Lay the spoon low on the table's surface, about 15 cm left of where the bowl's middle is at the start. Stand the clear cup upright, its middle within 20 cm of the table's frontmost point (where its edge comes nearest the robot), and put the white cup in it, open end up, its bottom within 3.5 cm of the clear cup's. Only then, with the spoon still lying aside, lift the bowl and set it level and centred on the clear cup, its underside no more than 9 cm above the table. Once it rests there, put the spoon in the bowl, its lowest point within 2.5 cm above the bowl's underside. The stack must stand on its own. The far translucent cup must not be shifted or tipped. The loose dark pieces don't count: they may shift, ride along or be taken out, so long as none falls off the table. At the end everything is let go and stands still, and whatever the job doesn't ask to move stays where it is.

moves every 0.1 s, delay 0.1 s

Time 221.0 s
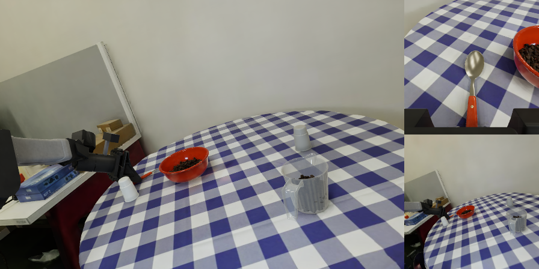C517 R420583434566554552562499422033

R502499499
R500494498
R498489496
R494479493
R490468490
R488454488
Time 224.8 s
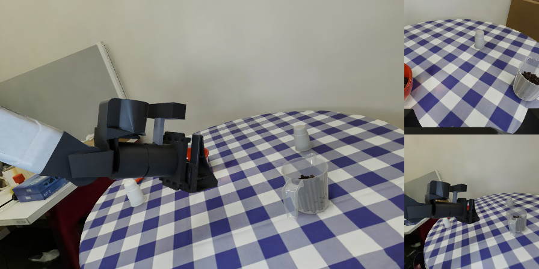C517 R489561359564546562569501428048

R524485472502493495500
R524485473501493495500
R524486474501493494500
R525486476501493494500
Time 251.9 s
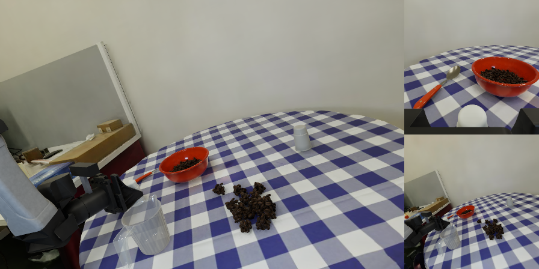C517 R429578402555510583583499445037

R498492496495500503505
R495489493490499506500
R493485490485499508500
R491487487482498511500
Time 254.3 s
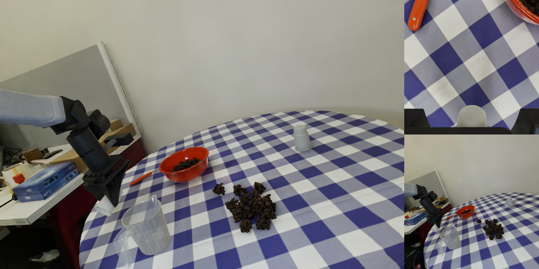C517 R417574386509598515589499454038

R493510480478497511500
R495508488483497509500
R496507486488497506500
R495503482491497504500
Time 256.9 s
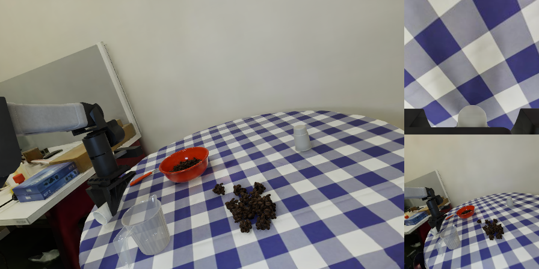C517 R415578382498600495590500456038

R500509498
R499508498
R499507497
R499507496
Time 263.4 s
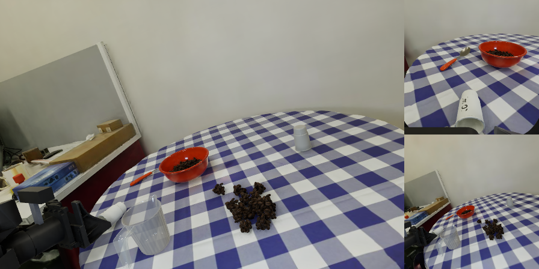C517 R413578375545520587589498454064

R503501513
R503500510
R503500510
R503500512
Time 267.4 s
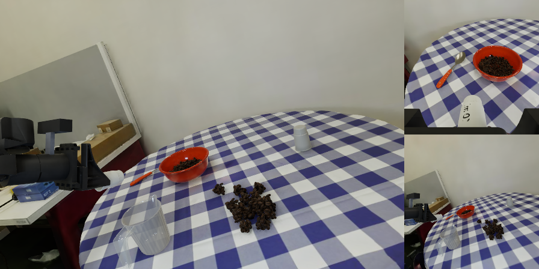C517 R423554382541548577588503452041

R509494458466500517500
R508489459467500518500
R508490459467500518500
R510498457466499518500
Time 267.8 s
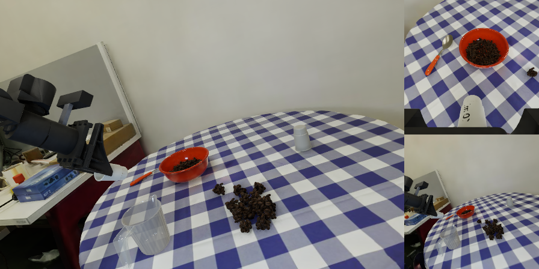C517 R430545376534571562586503449041

R510505453465499518500
R512510449465498518500
R515510449467498517500
R515510452470498516500
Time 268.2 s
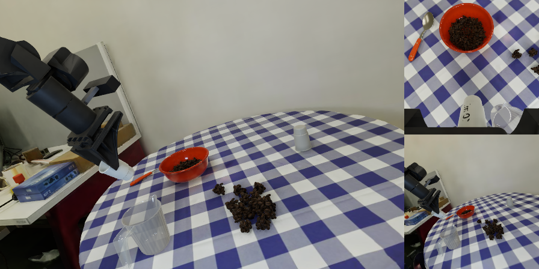C517 R439542368524589539583502445041

R512509457474497514500
R508507464479497513500
R502505473484496510500
R501503478487497508500
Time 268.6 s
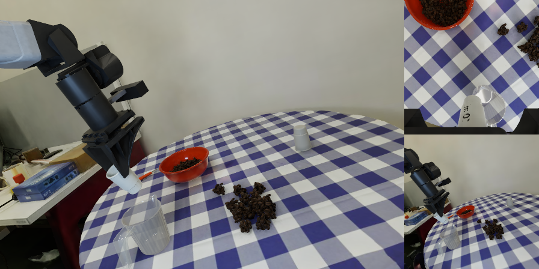C517 R446544358513597519582500443041

R501502482489497507500
R503502485491498506500
R504503487492498505500
R504503488492498504500
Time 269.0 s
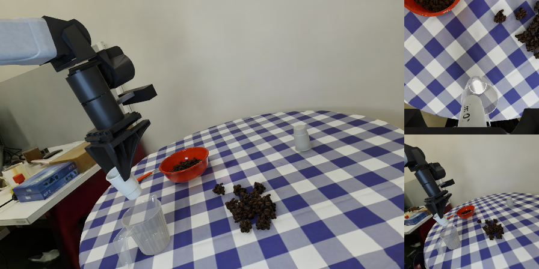C517 R448544354507599510583500444041

R504503490493498504500
R504503491493498504500
R504503491494499504500
R502503493495499503500
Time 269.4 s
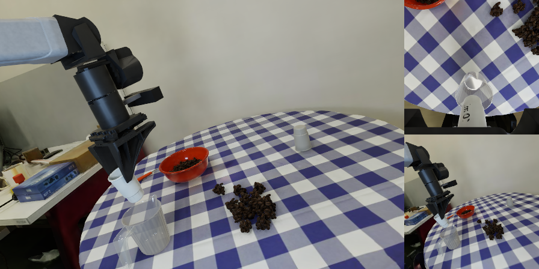C517 R450544352504600505583499444041

R500503494496499502500
R498503497497498502500
R499503498
R499503499
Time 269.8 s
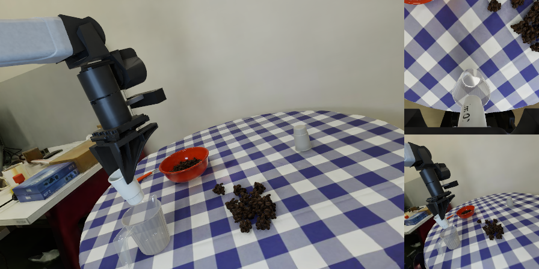C517 R450544351503600503583499444041

R500503499
R500503500
hold
hold
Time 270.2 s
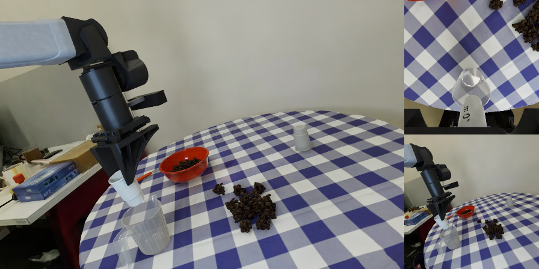C517 R450545351502600502584499445041

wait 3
R499505500499500501500
R499510501498500502500
R499521501495500503500
R498531501493500505500
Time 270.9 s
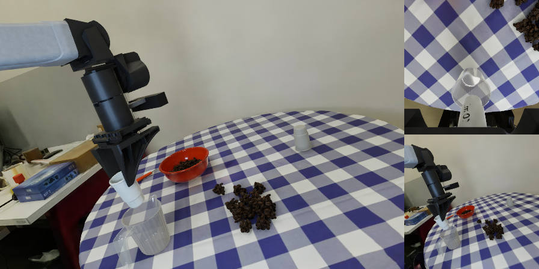C517 R450546351501600500584499445041

R499539501493500505500
R499543501494500504500
R499542501497500502500
R499540501
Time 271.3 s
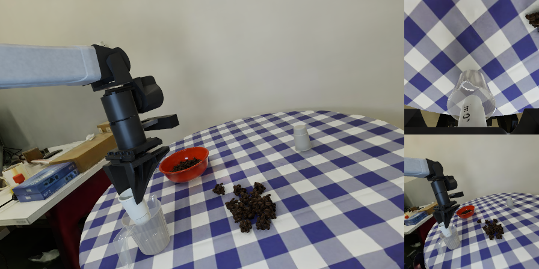C517 R450557350496600493584500445041

R500533502
R502527504
R502520504
R501515502
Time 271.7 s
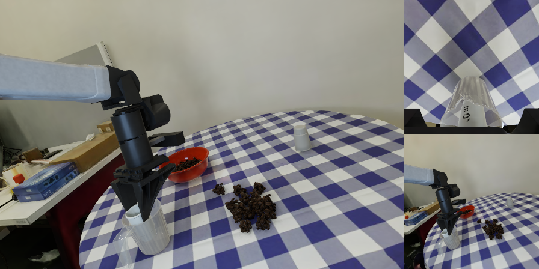C517 R450565350495600492584500445041

R499511500
R498509499
R498507498
R498507497
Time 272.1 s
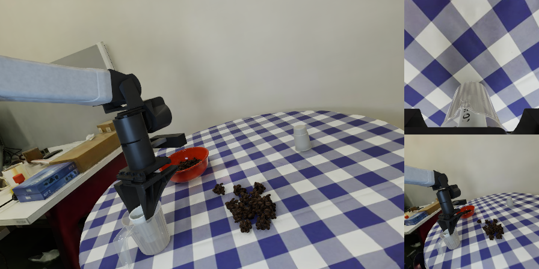C517 R450567351496600493584500445041

R497507497498501501514
R497506497498501501508
R498503499
R499502499500501500494
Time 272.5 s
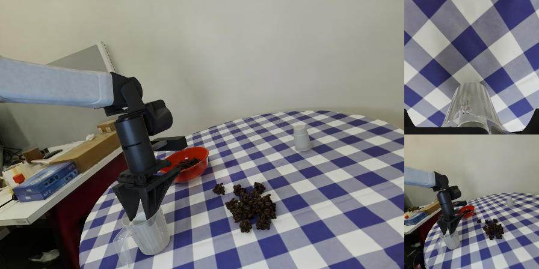C517 R450568351495600492584500445050

R500501500500501500505
hold
R500498501
R500498501
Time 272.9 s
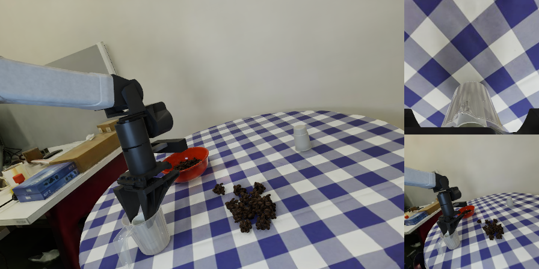C517 R450569350495600492584500445050

R500494501
R500490500
R500481501
R501471501
R503462505503499498500
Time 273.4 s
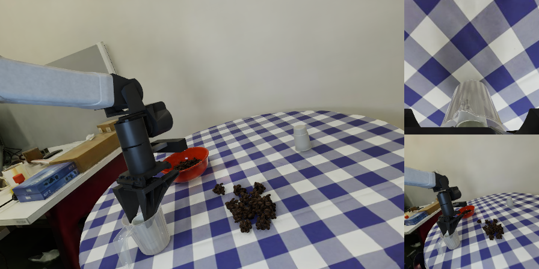C517 R450568350495599491583500445050

R504458506504498497500
R505461510505493496500
R505465513505489495500
R504474517504482494500
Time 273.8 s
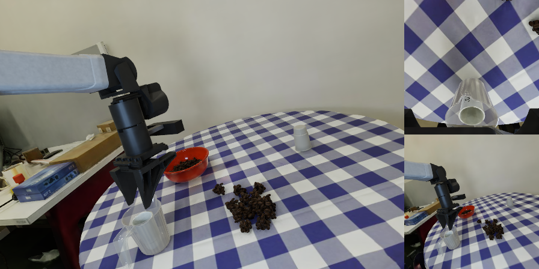C517 R452559354497600495584500446050

R502483520503477494500
R501493520501473494500
R504499520500472493500
R506500520500471492495
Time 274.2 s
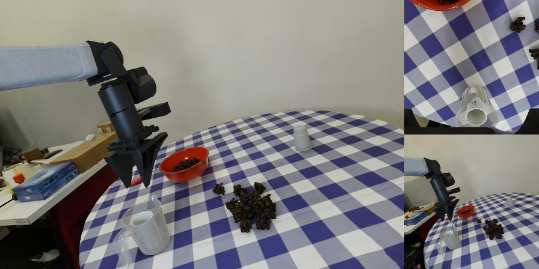C517 R451553361502600501593498463050

R508497522501471491495
R510495525502470491500
R510495527503470491500
R510496527503470490500
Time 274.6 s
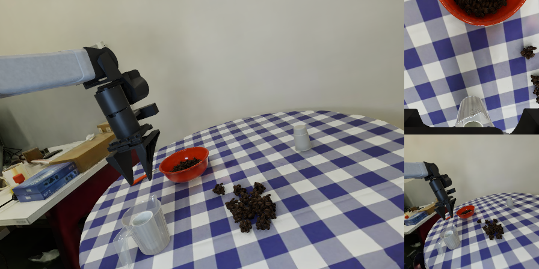C517 R452554367507600504599493488044

R510497526502470490500
R510496528502470490500
R510496530503470490500
R510495529503470490495
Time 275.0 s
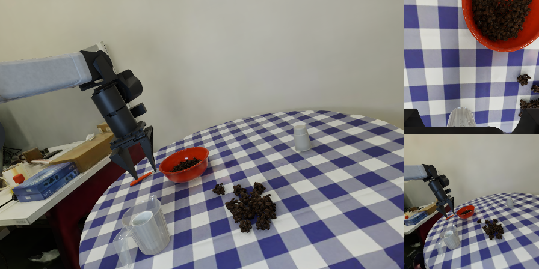C517 R453554374511599509598487515044

R509495529503470490495
R510495531504470490495
R510495532504470490500
R509495532504470489500
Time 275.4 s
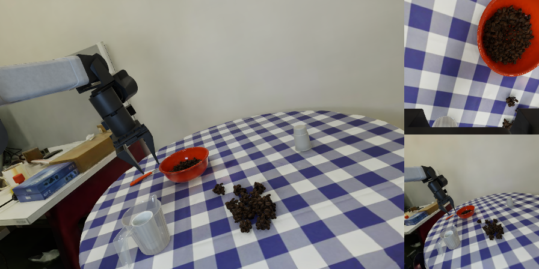C517 R454554381514598515590481540038

R508494533504469489500
R508496533504469490500
R507499532504469490500
R507507529503470491500
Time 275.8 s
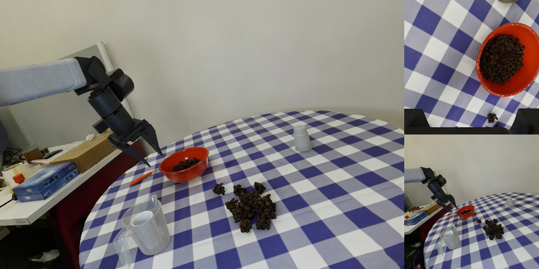C517 R456553389516596524574473562038

R505513525503472492500
R503511520503477493500
R502504518505481494500
R503493518507484494500
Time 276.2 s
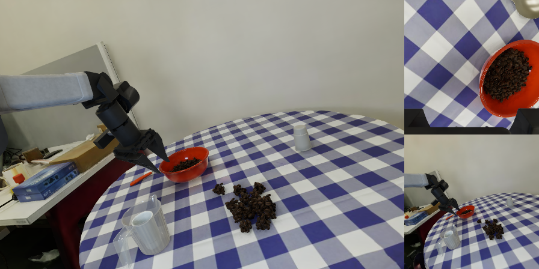C517 R457562393514596525557472577038

R503487517508487494500
R503483516508489495500
R503480515508490495500
R503480513508490495500
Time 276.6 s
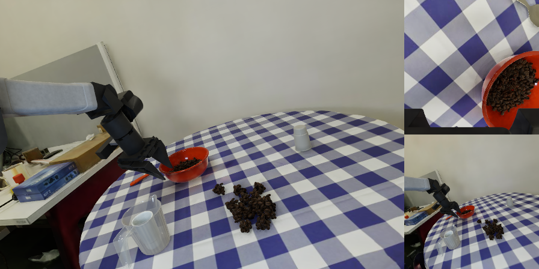C517 R458568395513595527548470583038

R503483511507490495500
R503481509506492496500
R503478509507494496500
R502476508506496497500
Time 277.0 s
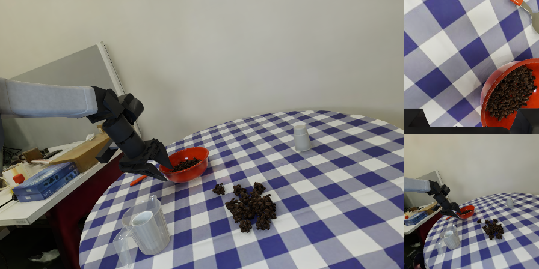C517 R458569397512595529542468585038

R502477507506497497500
R502476506505498497500
R502476506505498497500
R501478504504498498500
